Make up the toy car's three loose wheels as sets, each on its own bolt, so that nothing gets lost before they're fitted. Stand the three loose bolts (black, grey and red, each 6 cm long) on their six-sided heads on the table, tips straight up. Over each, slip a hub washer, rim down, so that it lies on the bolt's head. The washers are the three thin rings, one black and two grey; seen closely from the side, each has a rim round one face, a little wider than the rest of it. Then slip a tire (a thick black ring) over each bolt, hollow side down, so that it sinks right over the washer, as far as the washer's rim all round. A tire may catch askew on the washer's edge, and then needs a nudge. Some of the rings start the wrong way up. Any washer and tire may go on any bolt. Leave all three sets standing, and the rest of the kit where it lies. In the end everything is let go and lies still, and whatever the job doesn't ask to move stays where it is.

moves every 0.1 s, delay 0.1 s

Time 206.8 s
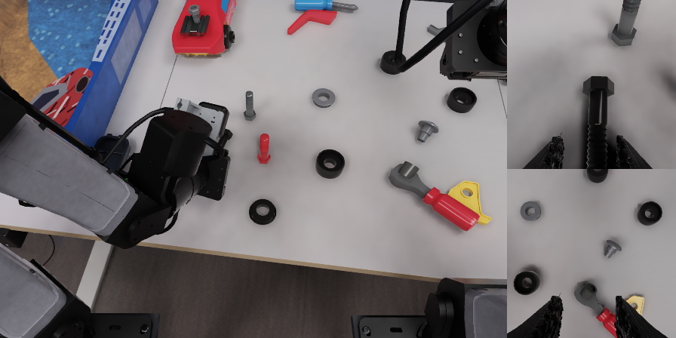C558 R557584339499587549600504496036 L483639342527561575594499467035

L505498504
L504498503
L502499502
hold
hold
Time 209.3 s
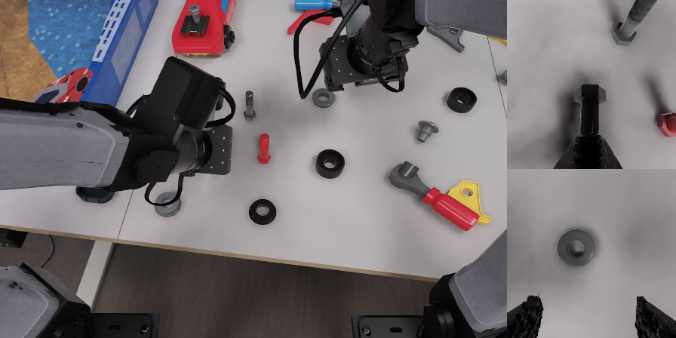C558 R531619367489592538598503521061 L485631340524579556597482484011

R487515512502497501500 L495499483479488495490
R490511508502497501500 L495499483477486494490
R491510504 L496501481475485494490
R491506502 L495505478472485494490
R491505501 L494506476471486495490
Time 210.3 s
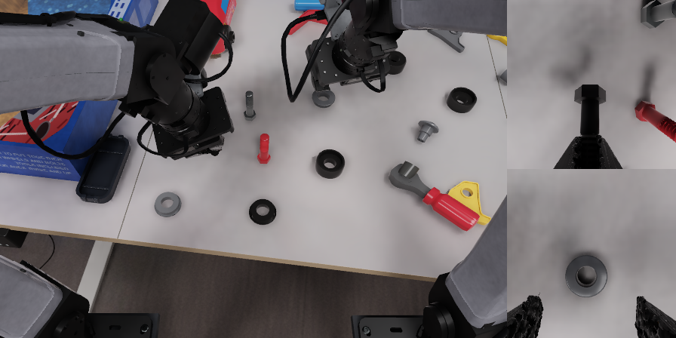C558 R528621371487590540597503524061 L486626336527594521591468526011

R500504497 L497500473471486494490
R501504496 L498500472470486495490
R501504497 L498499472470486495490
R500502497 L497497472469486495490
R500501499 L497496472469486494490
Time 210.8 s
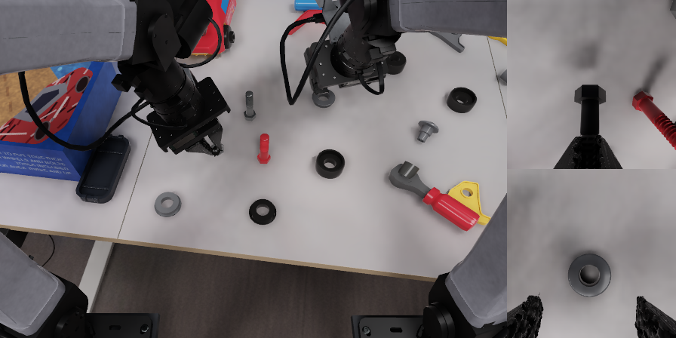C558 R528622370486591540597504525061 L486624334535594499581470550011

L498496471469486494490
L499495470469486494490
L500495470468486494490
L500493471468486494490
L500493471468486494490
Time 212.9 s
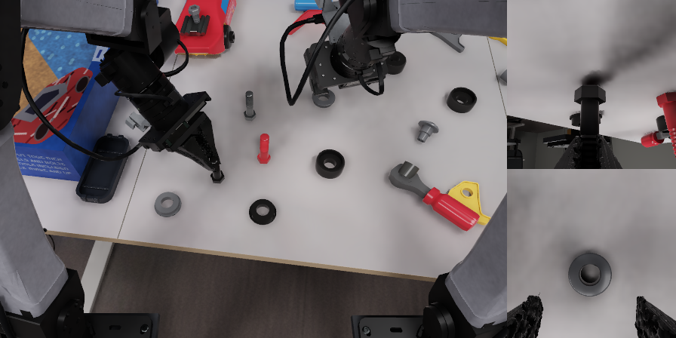C558 R528622370486591539597504525061 L486627329554577467558494581011

L498498486493499501490
L499498491495499501490
L499498496
hold
hold
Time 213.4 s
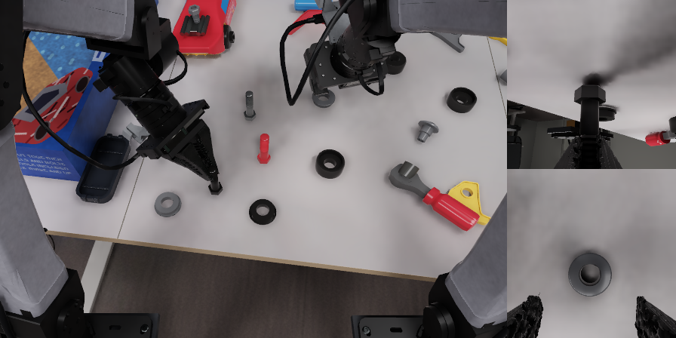C558 R528622370486591539597504525061 L486626326554575462557501582011

hold
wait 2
R499506504 L500502501
R499512508502500500500 L500504501
R499519510 L500505501
R500521512503501500500 L500507501
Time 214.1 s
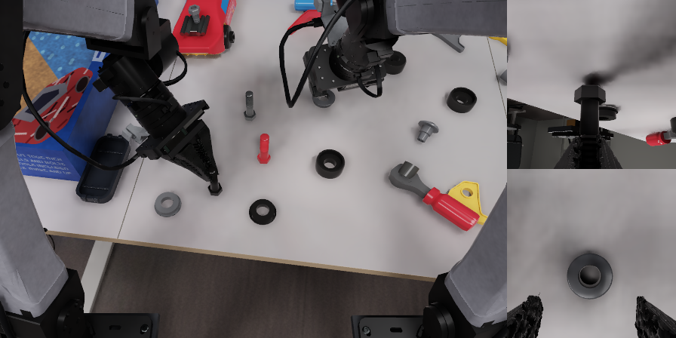C558 R528626370487591538597504525061 L486626326554575461557502582011

R500520513503501501500 L501507502501501500525
R500518514503501501500 L501506503502501499525
R500513511 L501505503502500499519
R500509509502501500500 L501504504
R501504507 L498497503502501499500
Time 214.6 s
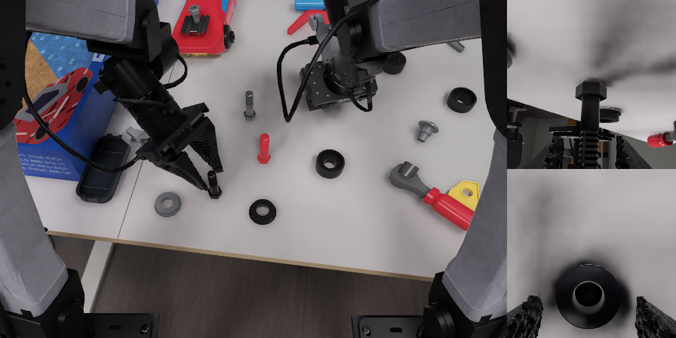C558 R528635372487592538597503525061 L486627325553575460557503582035

R501500507 L496489503501501500500
R501498507 L494483504
R501497506 L494478506
R501497506 L494477507503502499500
R501498506 L494479506503502499500
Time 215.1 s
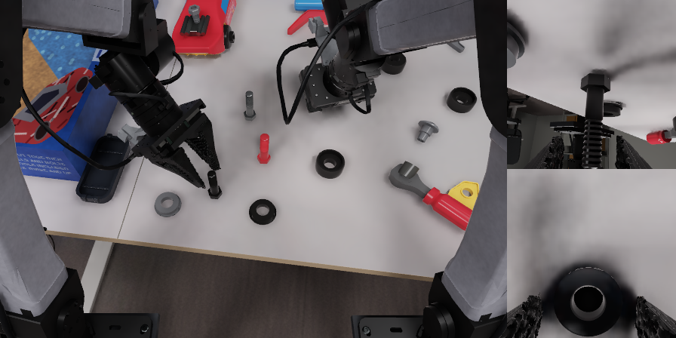C558 R528636373487592538597503525061 L484624326554574459556505583035

R501498505 L495481504503502500500
R501498505 L496482505504502500500
R501498504 L496482507505502499500
R500498503 L496482509506502499500
R500498502 L496482510507501499500
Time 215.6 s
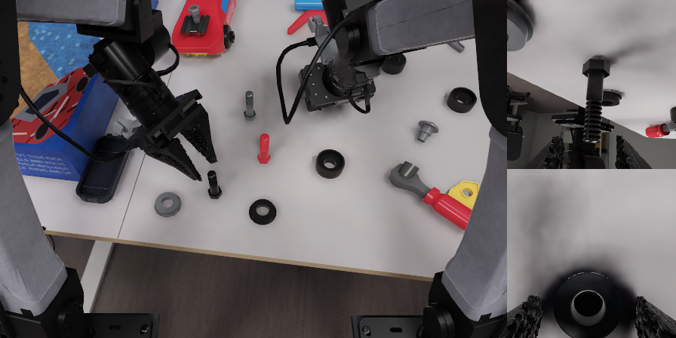C558 R527636373487591538597503525061 L484621326554573458556506583035

R500498502 L496485508507501499500
R500498502 L497487506506502500500
R499498502 L497487505506502500500
R499498502 L498488505506502500500
R500498502 L498489505506502500500
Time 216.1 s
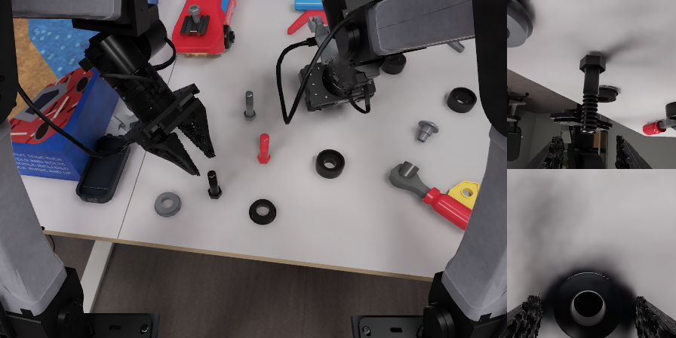C558 R527636373487591539597503525061 L483620327554573459556505583035

R500498502 L498489505506502500500
R500498501 L498490505505502500500
L497494503503501500500
L497499501
L497502499
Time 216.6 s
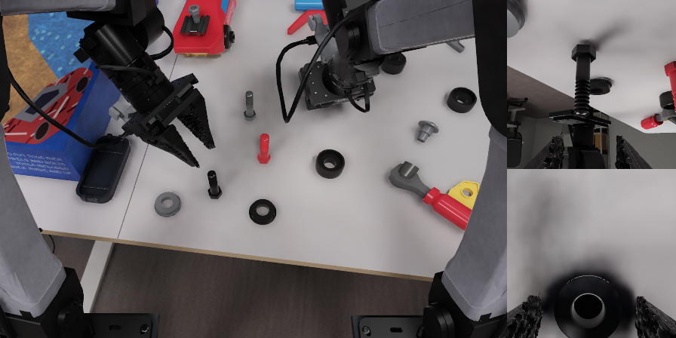C558 R527635374487591539597504525061 L483616329555575462557500582035

L499502499
L499502499
hold
hold
R500500500500500500460 L502500502506503499533
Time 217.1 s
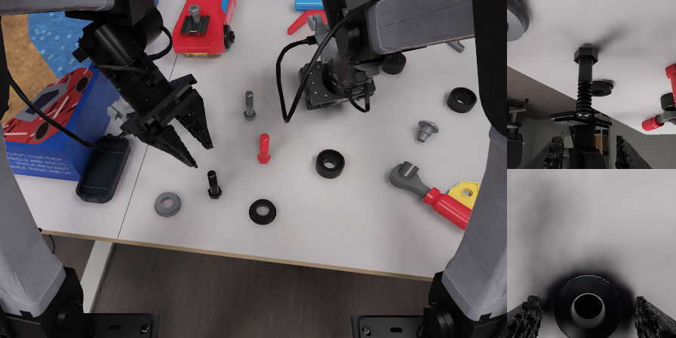C558 R527635374487591539597504525061 L483617328554575462557501582035

R500500500500500500460 L504499505512506498533
R500500500500500500460 L505497507519509496517
R500500500500500500462 L505497510523510495500
R499490499500500502462 L507498511525511494500
R497480497499501503462 L508499513527512494500
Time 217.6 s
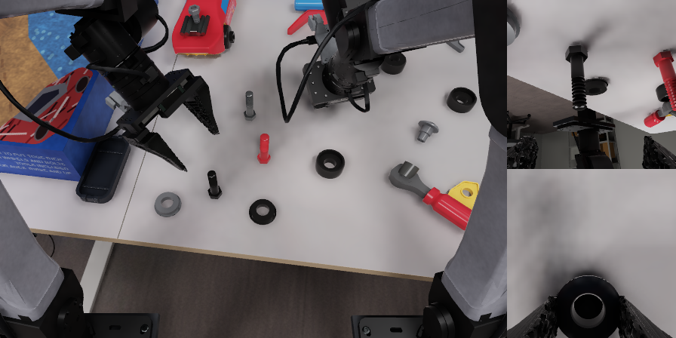C558 R527635374487591539597504524039 L483613329555579473563482575068

R492471496501503510490 L508499514528512494500
R488464495504505517490 L509499515528512494500
R485463492506507523490 L509498516529512494500
R486467489507508526490 L510498517529512494500
R486476486505508527490 L510497517530513493500
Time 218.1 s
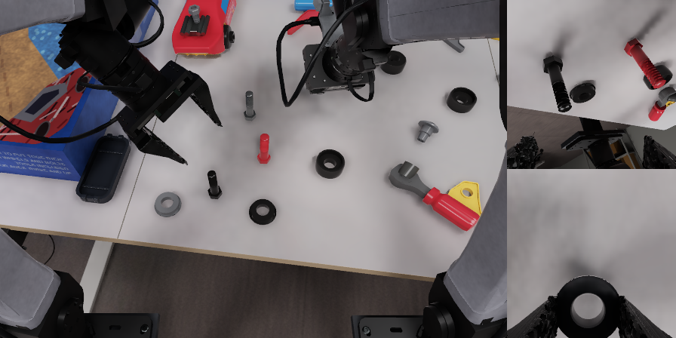C558 R524624373473585545596521518039 L483611330557581490570458558068

R485479487505508528490 L510496518530513493500
R483476489506507529490 L509495519531512493500
R482473490507506530490 L509494520531512493500
R482470491507505531490 L510493521532512493500
R482469491507504531490 L510491522532512492500
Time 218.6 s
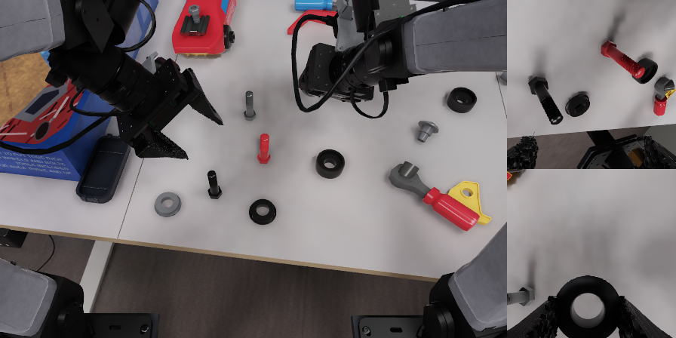C558 R520620368455574551588547509039 L483611331561580503573443537068

R481468490506502532490 L511490521532512492500
R481468489506501532490 L511488521533513491500
R481467488506499531490 L512486521533513490500
R481466487505498531490 L513484521533514490500
R481464486505496531490 L513483521534514489500
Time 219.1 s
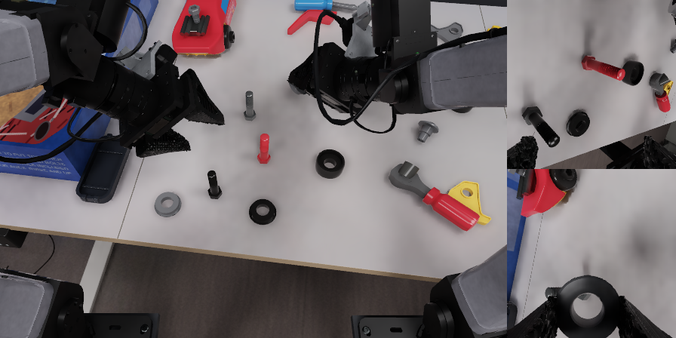C558 R515614364435554554567574506039 L484610332566573517573432509068

R481462485504495530490 L513481520534514489500
R482462483504492530490 L512480519535514489500
R482461481504491529490 L513478519535514489500
R481462478502488528490 L513477518536514489500
R479464476501486527490 L513476518536515489500
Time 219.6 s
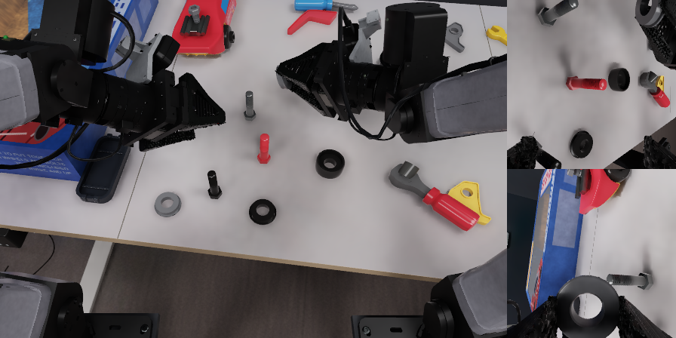C558 R510606360419530550537593506039 L485610334574562528567429479068

R479466475499484526490 L512475517536515490500
R480471473497483524490 L512474517537515490500
R480475471495481522490 L511474515537515490500
R481475470495479520490 L511473513538515490500
R483481472496481516490 L510472512538515490500
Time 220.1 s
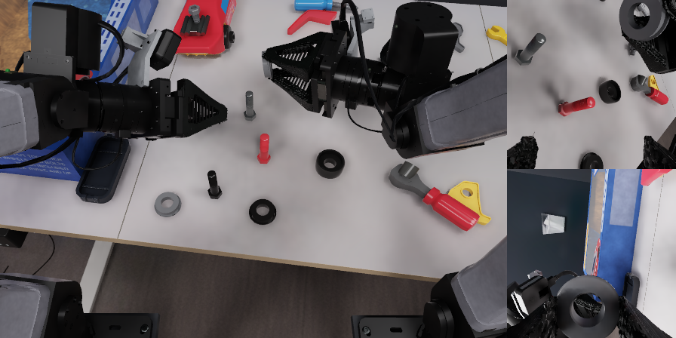C558 R503595355406504534505600503039 L486608337582545534557436448068

R484487474496483512490 L510472511538515490500
R488491479499488508490 L510473511538515490500
R493493483501492505490 L510475510537516491500
R496495487502495502490 L509476508537516492500
R497498488502496501490 L508475506537515492500
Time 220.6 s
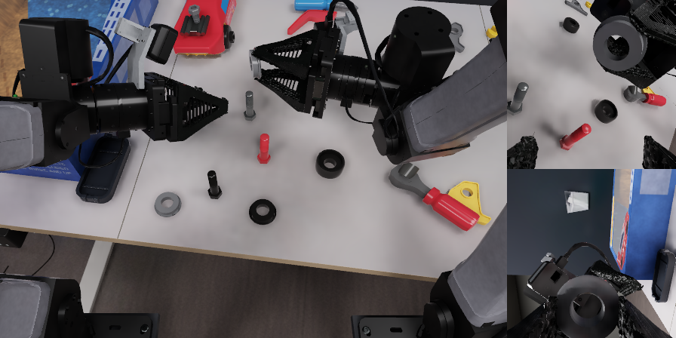C558 R501592352403496525496600500039 L487604341590527535544453423068

R498501489501496500490 L508475504537515492500
R498501489501496500490 L508476503537515492500
R498502491 L508476502537515492500
R498502493 L507476501536515493500
R499501496 L509478500535514494500
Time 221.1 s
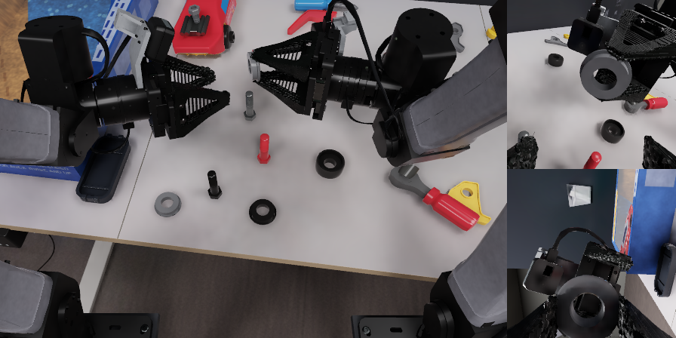C558 R500592350402496522496600501039 L489602344595512529531473409068

L510479499533513494500
L509481498528511495500
L509482498522508496500
L511483498517507497500
L512487499512506498500
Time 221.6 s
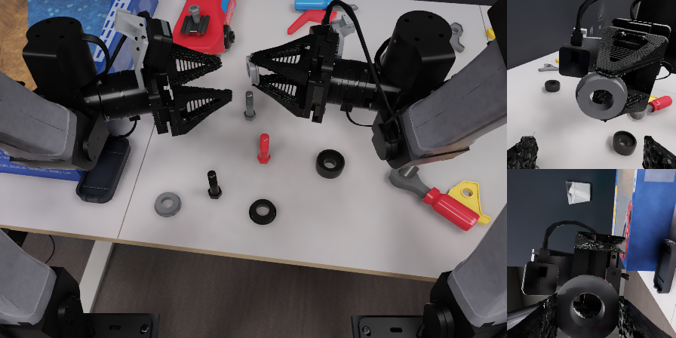C558 R500593349402496521496600500039 L491600345597502523523492403068

L514492499508506498500
L511493500507504498500
L508494500507504498500
L506492501507503498500
L505492501507502498500
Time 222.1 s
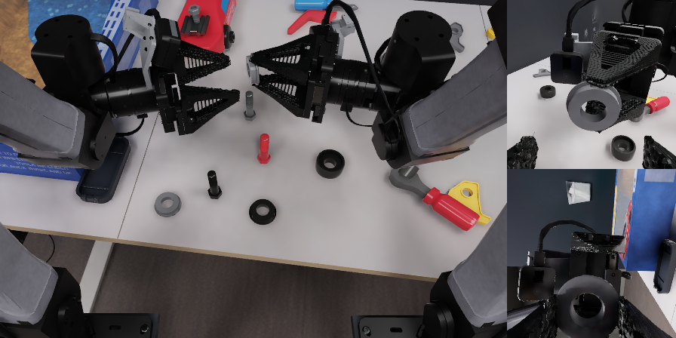C558 R500593349402496521496600500039 L493600345598502521521493402068

L505491501507502498500
L505492500507502498500
L504492500507502499500
L502492500506501499500
L501493500506501499500
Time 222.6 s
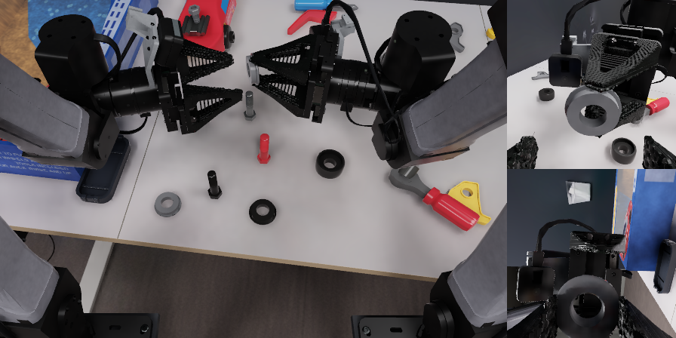C558 R500593349402496521496600500039 L494599345598500520520495402068

L501495499504501499500
L501497499
hold
hold
hold
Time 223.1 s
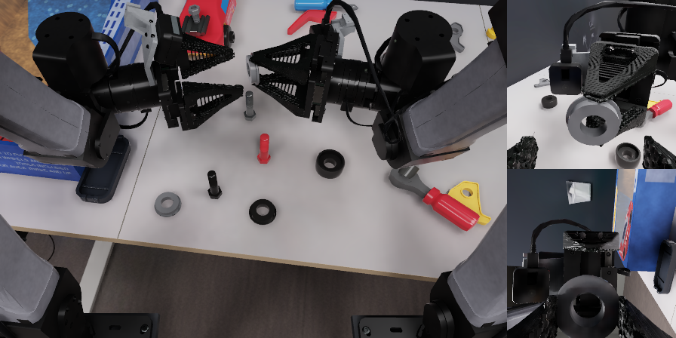C558 R500592349402496521496600501039 L494597345598499519519499402068

hold
hold
L505499502500499499500
L508497503
L510496505500498498500
L508495507500496498500
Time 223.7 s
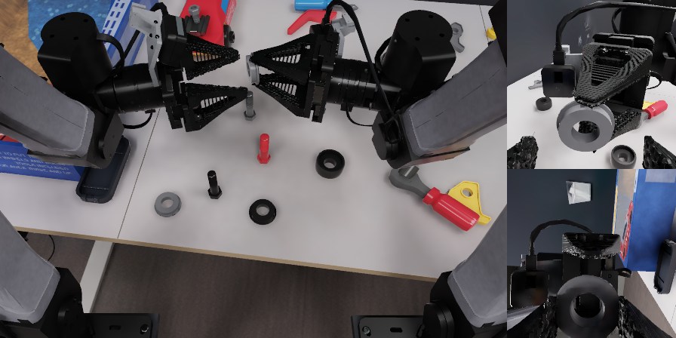C558 R500592349402496521496600501039 L497597344599498515515499401068

L507497508500495499500
L506498507500496499500
L506499507500496500500
L506500507500497500500
L504501507500496500500
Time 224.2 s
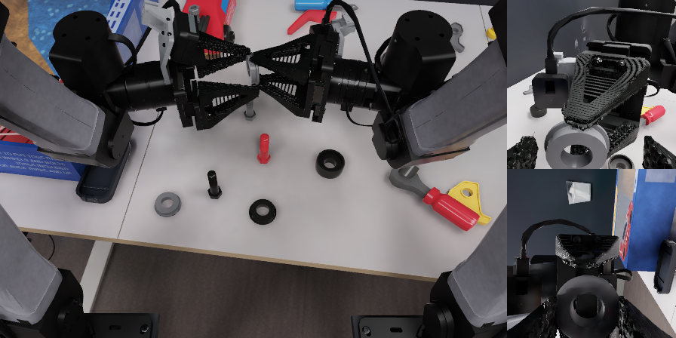C558 R500592349402496521496600501039 L500596344599497514514499401068

L501502508500496500500
L499502508499495500500
L499501507500495500500
L499500507500495500500
L499500507500496500500
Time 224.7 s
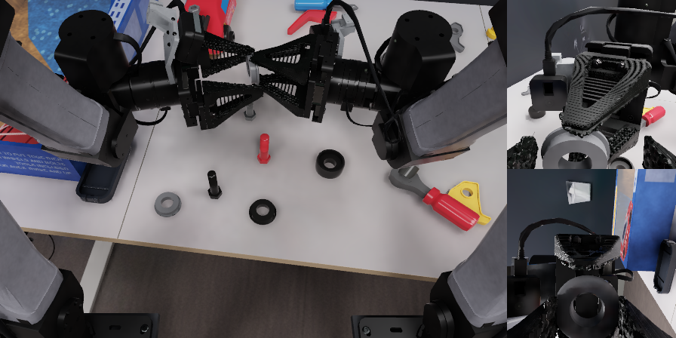C558 R500592349402496521496600501039 L501596344599497515515499401068

L499500505500497500500
L499501504
L499501502
hold
hold
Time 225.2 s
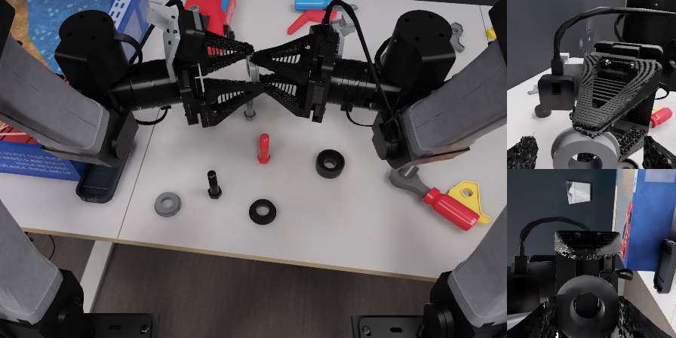C558 R500592349402496521496600501039 L501596346598497518518499402068

hold
hold
L500500500500500500460
L500500500500500500460
L500500500500500500460
L500500499500500500461
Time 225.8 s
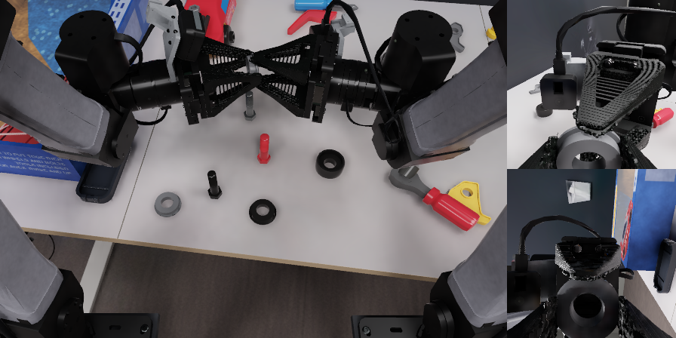C558 R500592349402496521496600501039 L501596346598497518518498402039

L500500499500500500461
L500500499500500500461
R500500500500500500523
R500500500500500500523
R500500500500500500521
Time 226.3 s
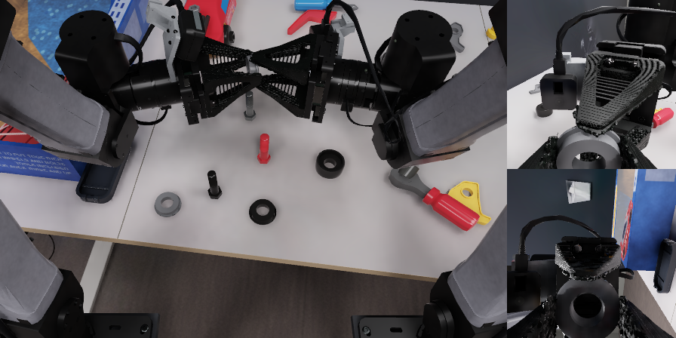C558 R500592349402496521496600501060 L501596346598497518518498402039

hold
R511503499 L491504499498500501490
R522505498499499499500 L482509498496499503490
R535505499500504497500 L483513497492495506490
R543503499502508494500 L487516495488493510490
R532502497502507494500 L494513491489495509490
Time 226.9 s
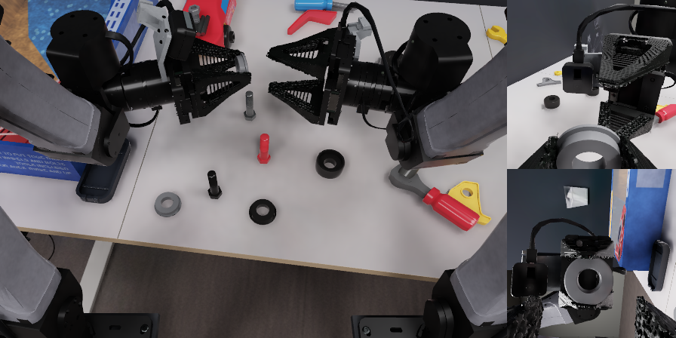C558 R511592349404499528499600502061 L496597347597502523524495403039

R526503496503509492500 L497517494486492512490
R523509496501513490500 L500525495482490515490
R526510496500517486500 L501526494480490519490
R529508498501520484500 L501524493481491521490
R531511500500521481500 L499521495483492523490
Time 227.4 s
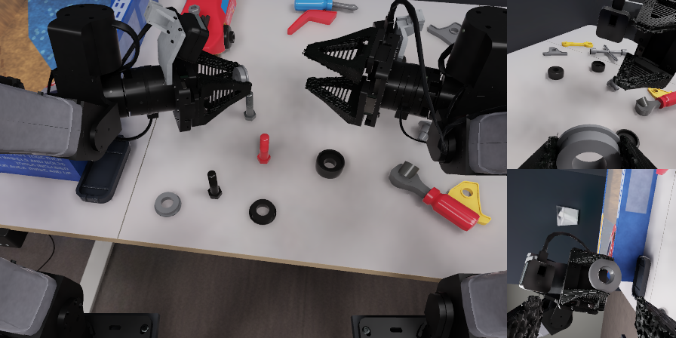C558 R518588346409506541511599511061 L497602345593521531534485407039

R532517500497521479500 L498522494484493525490
R531520499495520478500 L497522492485495526490
R531516500495518476500 L496520490486497527490
R532508501496516475500 L495517489487499527490
R532503501497514473500 L495515489489500527490
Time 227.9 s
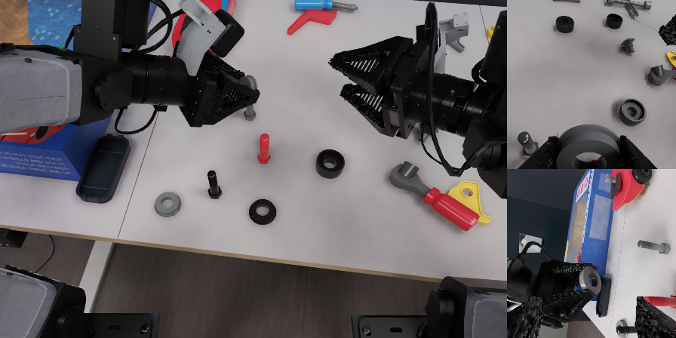C558 R528590343424526560537593507061 L498606345580551531544483412039

R532502500497512472500 L494515489489502527490
R531503498496511472500 L493519488489503527490
R531502497495509472500 L492520488489504528490
R530500496495507471500 L492518487489505528490
R530497496495505471500 L492515488490506528490
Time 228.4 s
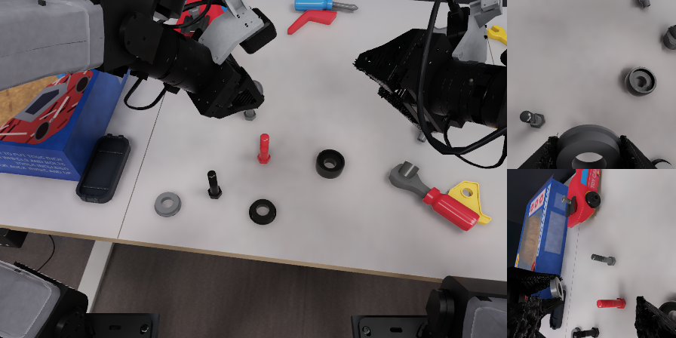C558 R536589342443549566565576500061 L498608344562575523545490411039

R530497496495504471500 L491514487490507527490
R530497496494503471500 L490514486490508527490
R529499495492502471500 L489514486490509527490
R529499496490501471500 L489512486490510527490
R528500496489500471500 L488511485491511527490
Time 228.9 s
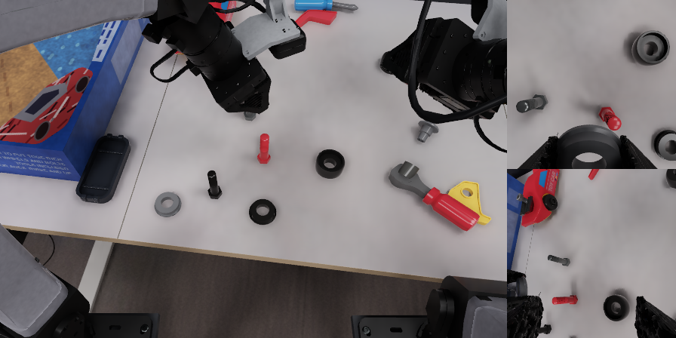C558 R546586340467569565588548494061 L499611345536593512538498407039

R527500495489498472500 L488510485491511527490
R526499495488497472500 L487509484490511527490
R520500496491498479500 L486508485491508521490
R518499497491498481500 L486508485492507519490
R518499497492498482500 L487507485492507518490
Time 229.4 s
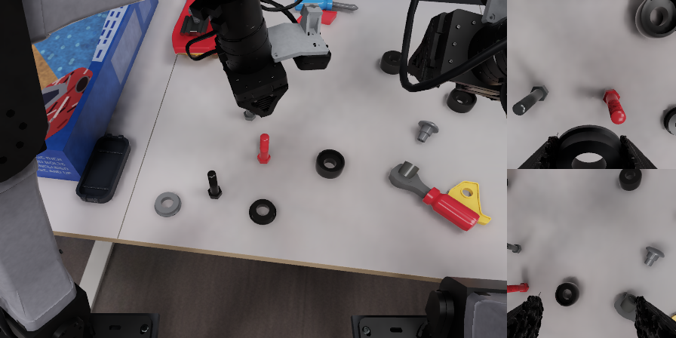C558 R551586338483581557597525494061 L499613344516598506529501404039

R517495500492498483500 L492505488493507517490
R514495502494499486500 L495506488493506513490
R511495503495499488500 L493507486493504510490
R509496503496499490500 L493507486494503508490
R508494505497499491500 L495507487494503507490
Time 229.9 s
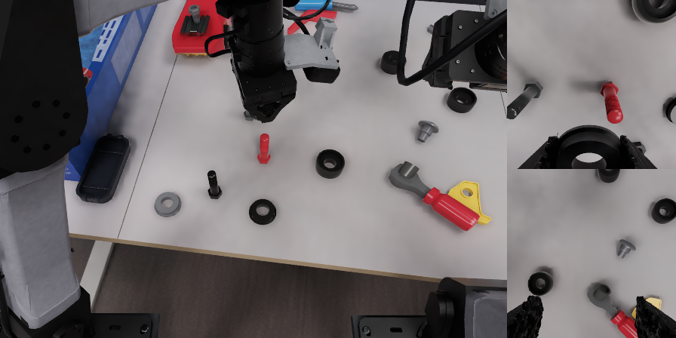C558 R555585338494586551599509496061 L500614344506600504523502403039

R506494505497500493500 L496506487495503506490
R505495505498500495500 L495505488495502506490
R504497505498501496500 L493503490495501505490
R504497505499501497500 L492503490495501505490
R503497505499501497500 L492503491495501505490
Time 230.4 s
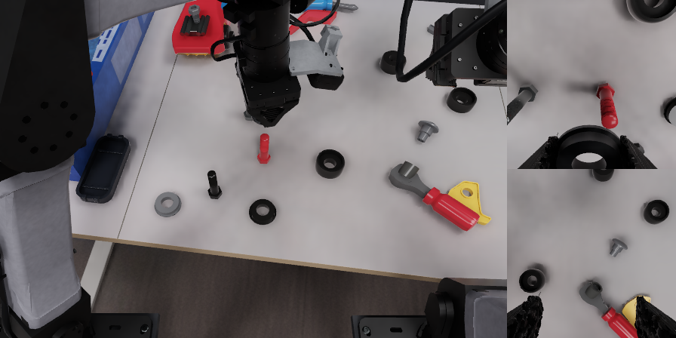C558 R556584338496587550600506497061 L501615343505600503522502402039

R503497505499501497500 L492503491495501505490
R502497504 L493502491495501504490
R502498503 L495500493496501503490
L497499495
L499499497
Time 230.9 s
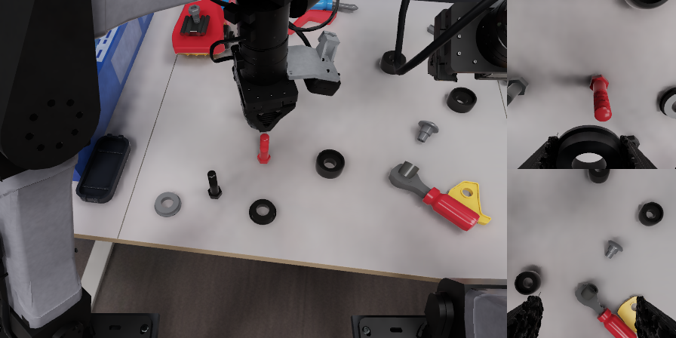C558 R556584339499587549600503496061 L499616341501600499521499402039

hold
hold
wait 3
L503505500
L505509499501499499490
L506511499
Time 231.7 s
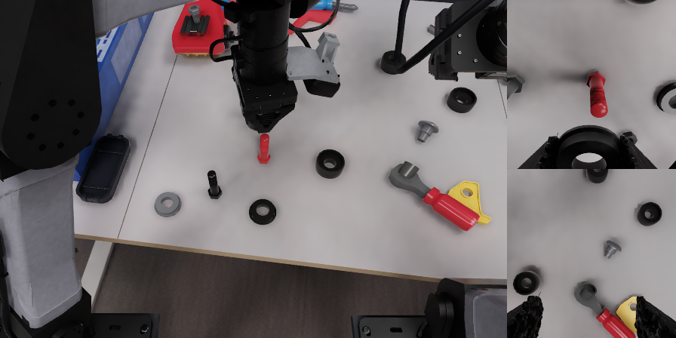C558 R556584339499587549600503496061 L499616340501600498520498402039

L505513499
L504514500
L503515500
L503513501
L502513501
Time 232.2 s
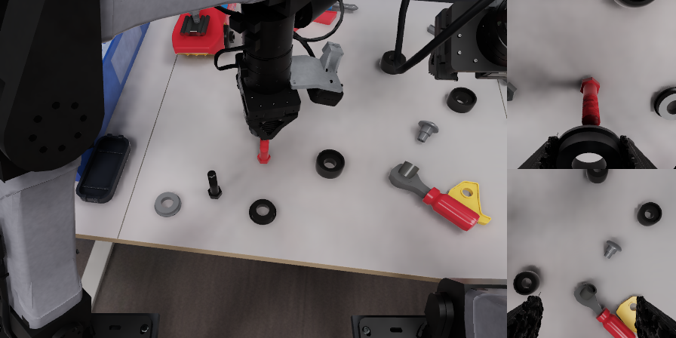C558 R556584339499587549600503496061 L500618339500600498519498402039

L502513501
L501512501
L502509502
L502507503
L502506502
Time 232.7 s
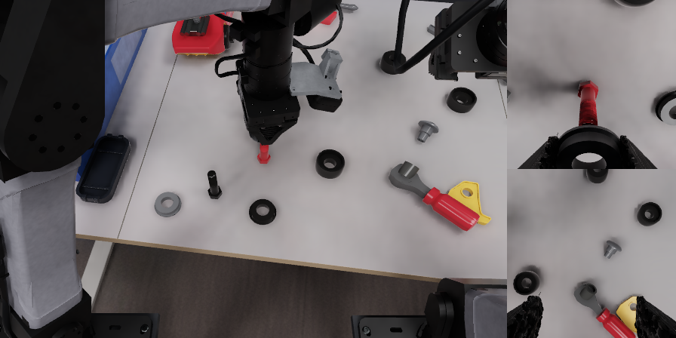C558 R556584339499587549600503496061 L500620339501600498519498402039

L502506502
L501506502
L501505501
L501503501
hold
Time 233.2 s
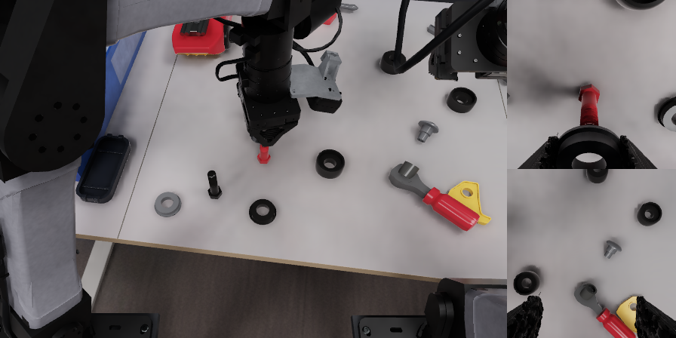C558 R556584339499587549600503496061 L501622339501600499521499402039

hold
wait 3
L499502499499501501490
L500505499498501502490
L500508499497501502490
L500511499497501503490
